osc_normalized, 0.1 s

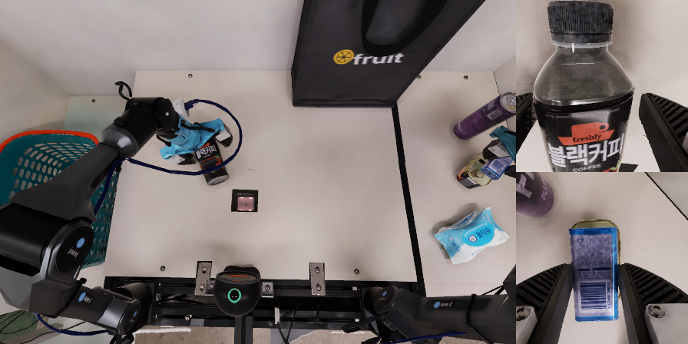R 321 -571 243, 20 -20 -96, -70 -71 0, 39. L 368 133 182, 9 -23 -97, 38 -89 25, 89. Camera 118 -10 844, 28 2 -96, 1 -100 -1

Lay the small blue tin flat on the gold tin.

[0.001, 0.001, -0.005, 0.000, 0.000, 0.000, 1.00, 0.000, -0.003, 0.001, 0.000, 0.000, 0.000, -0.89]
